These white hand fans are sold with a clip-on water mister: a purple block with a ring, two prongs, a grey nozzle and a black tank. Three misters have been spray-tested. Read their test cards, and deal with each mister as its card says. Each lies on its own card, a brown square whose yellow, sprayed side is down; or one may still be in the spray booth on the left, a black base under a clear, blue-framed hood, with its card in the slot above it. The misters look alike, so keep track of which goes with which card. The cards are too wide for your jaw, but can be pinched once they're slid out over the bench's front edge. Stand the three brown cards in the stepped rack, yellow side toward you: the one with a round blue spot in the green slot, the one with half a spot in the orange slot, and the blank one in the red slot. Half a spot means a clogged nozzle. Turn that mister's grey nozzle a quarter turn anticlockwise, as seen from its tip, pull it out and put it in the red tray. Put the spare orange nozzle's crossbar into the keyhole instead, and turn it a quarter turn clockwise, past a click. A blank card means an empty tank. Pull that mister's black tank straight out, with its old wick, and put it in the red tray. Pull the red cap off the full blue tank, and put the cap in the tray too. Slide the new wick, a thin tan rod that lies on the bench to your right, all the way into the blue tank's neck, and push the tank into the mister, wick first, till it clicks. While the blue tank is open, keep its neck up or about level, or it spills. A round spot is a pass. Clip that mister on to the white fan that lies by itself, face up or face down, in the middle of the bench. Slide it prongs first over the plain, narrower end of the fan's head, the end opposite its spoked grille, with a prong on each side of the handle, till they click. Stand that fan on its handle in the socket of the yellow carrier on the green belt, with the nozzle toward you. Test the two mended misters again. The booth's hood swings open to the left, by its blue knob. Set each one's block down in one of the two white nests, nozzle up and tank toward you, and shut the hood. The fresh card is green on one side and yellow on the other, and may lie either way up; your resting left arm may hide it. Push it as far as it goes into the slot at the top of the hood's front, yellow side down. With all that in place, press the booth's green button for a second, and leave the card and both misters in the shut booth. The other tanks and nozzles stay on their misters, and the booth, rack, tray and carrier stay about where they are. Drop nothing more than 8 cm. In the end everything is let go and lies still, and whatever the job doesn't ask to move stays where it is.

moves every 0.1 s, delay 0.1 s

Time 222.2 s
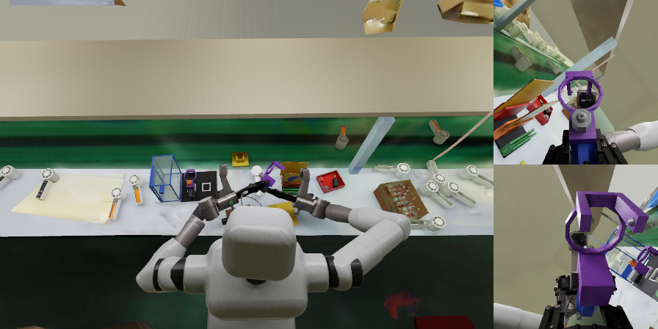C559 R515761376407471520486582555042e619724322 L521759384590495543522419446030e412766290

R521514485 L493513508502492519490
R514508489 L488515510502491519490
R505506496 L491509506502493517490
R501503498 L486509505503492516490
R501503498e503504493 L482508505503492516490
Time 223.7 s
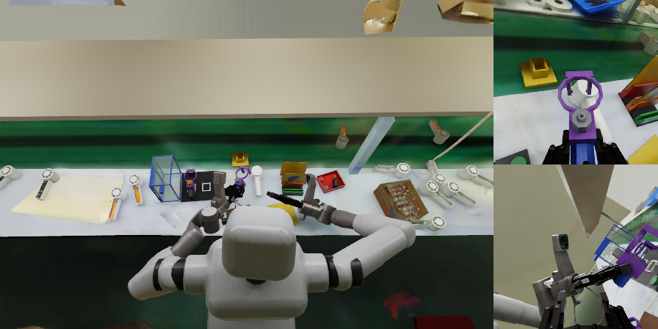C559 R521764372407470521486582555042e621726317 L487781391538548579592472472030e406763282

R501502499e502504493 L467509497501490507490
L466509497501490507490
L465507496501490507490
L464508495501490507490
L476504497501493504490
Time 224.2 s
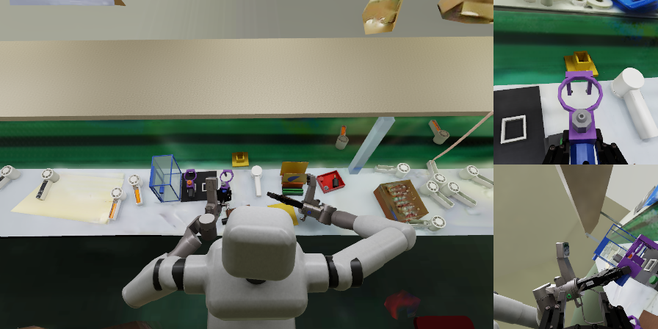C559 R521765372407471521486582555042e622727316 L471786389519550584598484487030e404761277

L476505496501493504490
L469505496501491506490
L468507495500491506490
L473505497501493505490
Re501504495 L484503499501496503490e502500493
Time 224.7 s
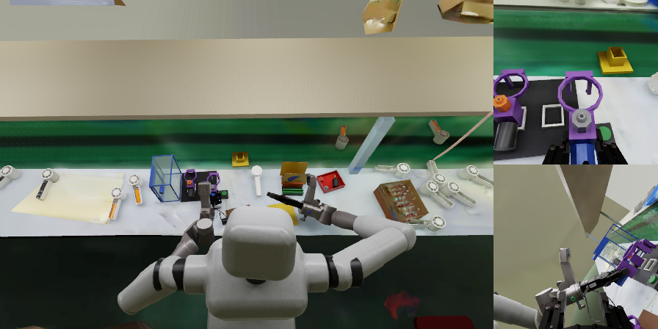C559 R521765372407471521487582555042e622727315 L458790387503550586600493500030e402759273

Re501504494 L488505502500497502490e504502496
L488506504500496502490
L487506505501496502490
L490504504501497502490
L491503503
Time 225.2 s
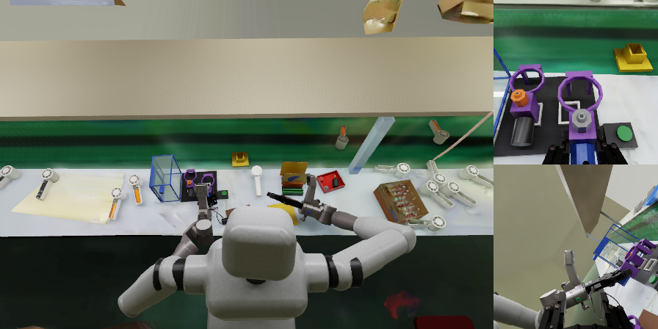C559 R521765371407471521486582555042e622728314 L452793388496550586600498506030e403759271

L492502504501498501490
L491502504
L492502504501498501490
L492501503
L494500503
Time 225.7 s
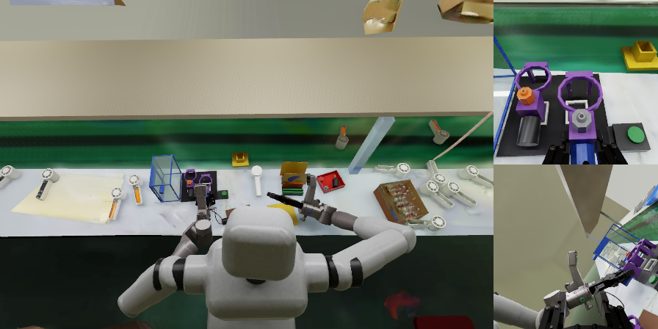C559 R521765371407471521486582555042e622728314 L450796388494550586600499508030e403759271

L496498502
L497498502
L497497502
L497497502
L497497502
L497497502
L497497502
L498498501
L499498501
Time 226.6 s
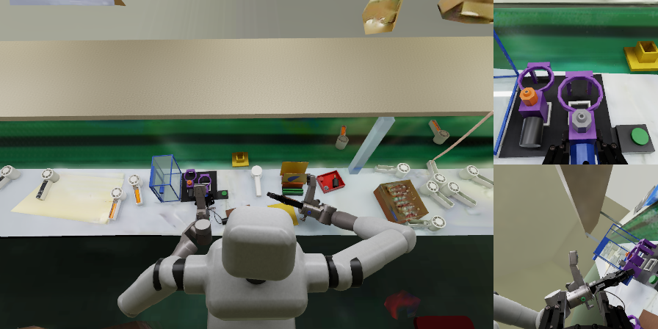C559 R521765371407471521486582555042e622728314 L449796389493550586600500508030e403759271

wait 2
L499502510500499501490
L499504517
L500504518
L500504514
L500503509
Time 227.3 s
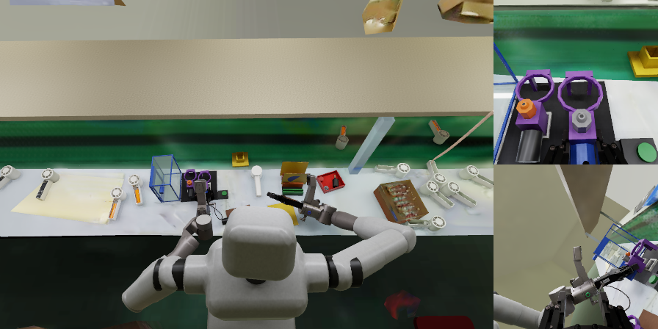C559 R521765371407471521486582555042e622728314 L448796395492549587600501509030e405761275

L501503507
L501504507
L501504507
L501504506
L501503507
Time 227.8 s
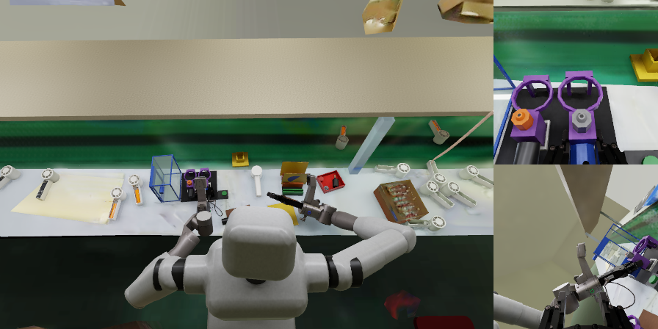C559 R521765371407471521486582555042e622728314 L448798399492549587600501509030e406763278

L501504506
L501502503
L502502501
L502501500
hold
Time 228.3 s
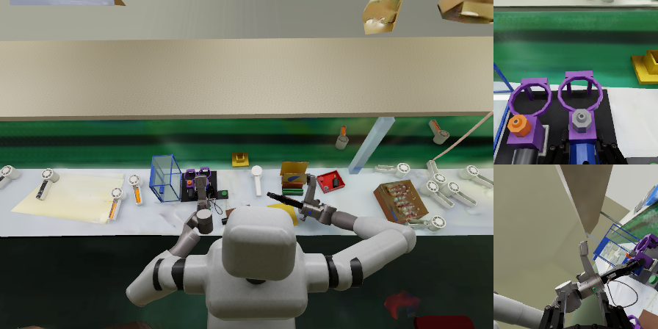C559 R521765371407471521486582555042e622728314 L448798400492550586600501509030e407763279

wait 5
L501503500
L501506500
L500508500
L499508500
L500506500
L500505499
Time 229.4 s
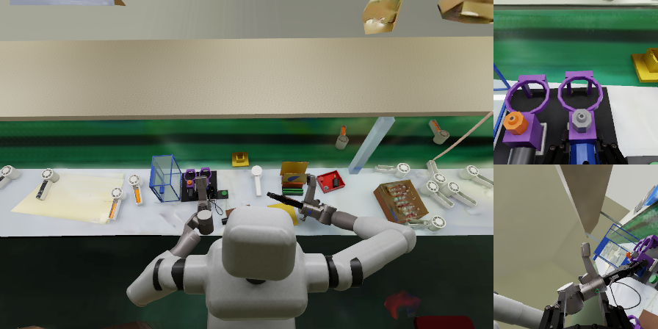C559 R521765371407471521486582555042e622728314 L448801401492550587600500509030e407763279

hold
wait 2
L500501499500500500515
L500501499500500500515
L500501499499500500513
hold
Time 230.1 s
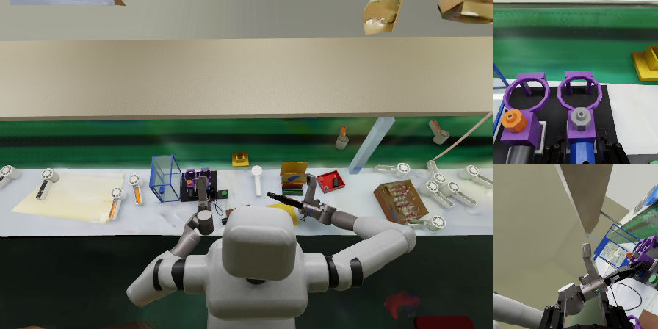C559 R521765371407471521486582555042e622728314 L448802400492550586600500509043e407763279

hold
hold
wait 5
L501493488
L503485475
L504487474
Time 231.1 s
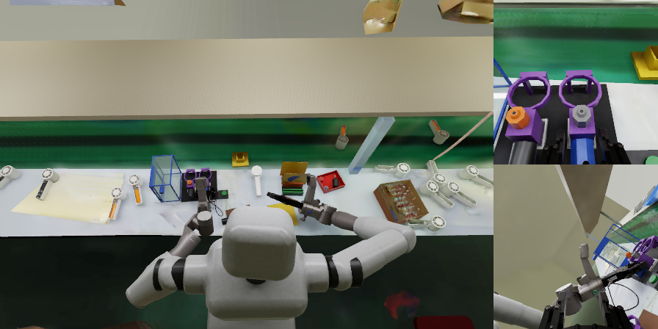C559 R521765371407471521486582555042e622728314 L448799397492550586600500510044e406762277

L497489478501500494492
L490488479502500489492
L483488482503499486495
L481489485503499483500
L478490486503499483500
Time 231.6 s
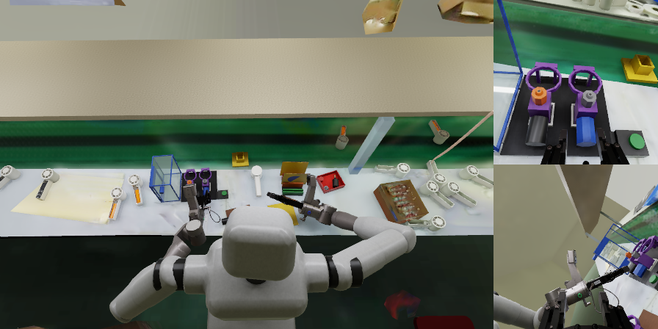C559 R521765371407471521486582555042e622728314 L445792388501548588598481510037e398754266

L477490487503498483500
L478491486503498483500e491472471
L478490486503499483500
L477491486503498483500
L477491487503498484500
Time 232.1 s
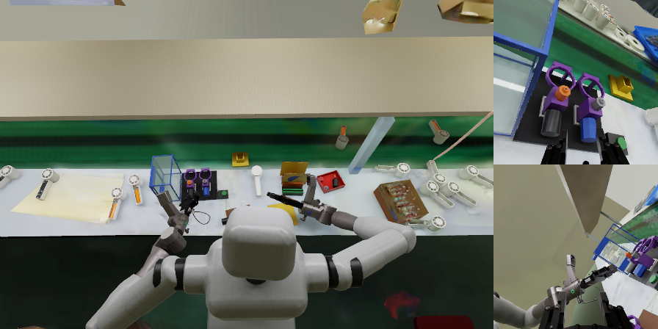C559 R521765371407471521486582555042e622728314 L436786382515540590585447509037e392740252

L477492486502498484500
L476492486502498483500
L476492487503498483500
L475493487503498483500e515494478
L476493487502498483500e516496481
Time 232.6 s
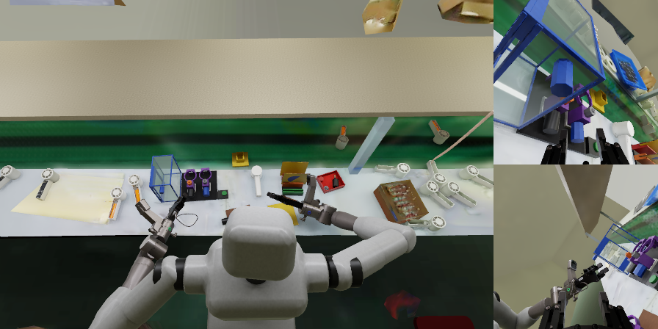C559 R521765371407471521486582555042e622728314 L425779376527527593559420506037e395731240

L475492487502497483500
L477492487503498483500
L477493487503498483500
L476493487502498483500
L478492488502498483500
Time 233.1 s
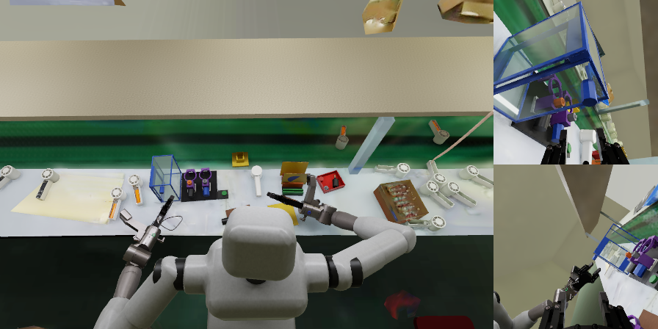C559 R521765371407471521486582555042e622728314 L416773371531514594532405504037e399730234

L485497492501498490500
L488498493501499492500e506503496
L488495493502499490500
L486495494502498491500
L490497495501499493500
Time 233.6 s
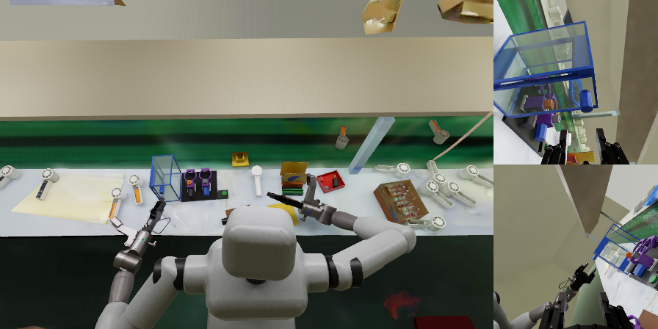C559 R521765371407471521486582555042e622728314 L409770367531504595510401501037e402730232

L492499499500499495500
L493500502500499496500
L494499504501500496500
L494499504501500496500
L494499504500500496500
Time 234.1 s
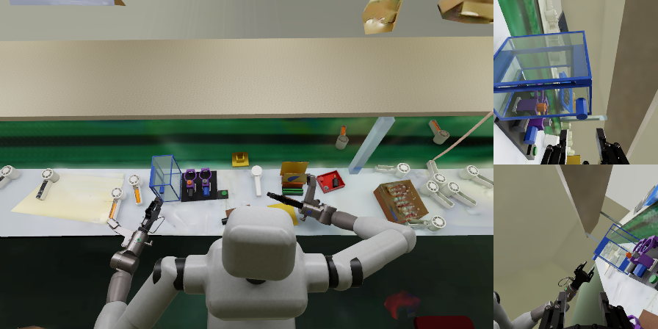C559 R521765371407471521486582555042e622728314 L405768368530500595500400500037e401731233

L497500503
L499501502
Le503504500
Le503504500
L498501499
